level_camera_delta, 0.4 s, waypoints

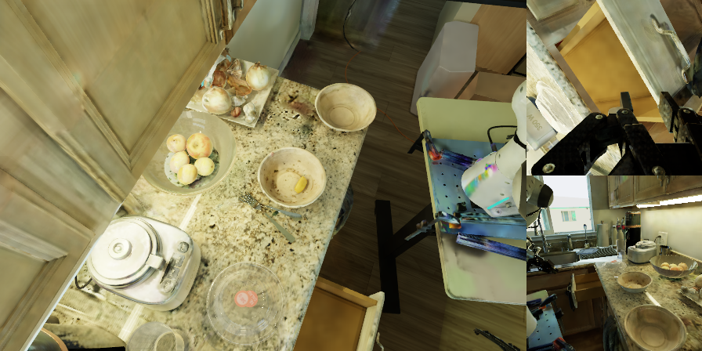R 389 923 -47, -64 65 40, 26 68 -68, 32. Camera 961, 0 89 46, 100 0 0

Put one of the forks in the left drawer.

R409461613465549495501
